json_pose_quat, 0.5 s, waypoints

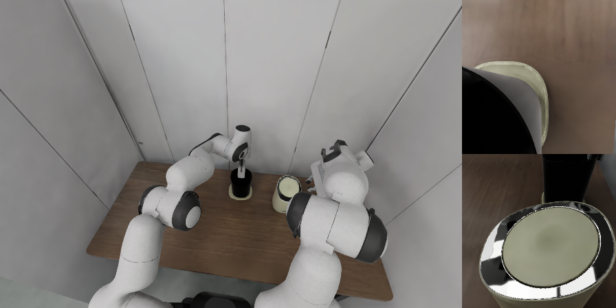R 502 -431 180, 5 64 -77, 100 -8 -1, 31. L 648 -108 129, -5 -1 -100, 100 -8 -5, 2. Camera -74 -61 1019, 69 1 -73, 0 -100 -1
{"right": {"position": [0.502, -0.431, 0.180], "rotation": [0.233, -0.692, -0.636, -0.249], "gripper": 0.031}, "left": {"position": [0.648, -0.108, 0.129], "rotation": [0.016, -0.734, -0.678, 0.022], "gripper": 0.002}}

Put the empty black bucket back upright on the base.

{"right": {"gripper": 0.030}, "left": {"position": [0.650, -0.106, 0.118], "rotation": [0.017, -0.734, -0.678, 0.015], "gripper": 0.000}}
